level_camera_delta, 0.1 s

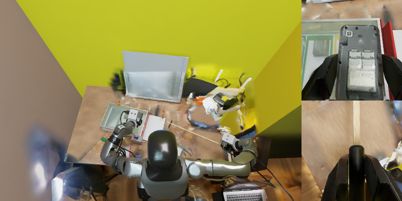R 395 1038 292, -40 89 21, 48 1 88, 18. L -115 1048 470, 20 72 67, 96 -1 -28, 57. Camera 1156, -2 87 50, 100 2 0

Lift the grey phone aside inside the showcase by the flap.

R500500500500500500482 L489500505502498500459
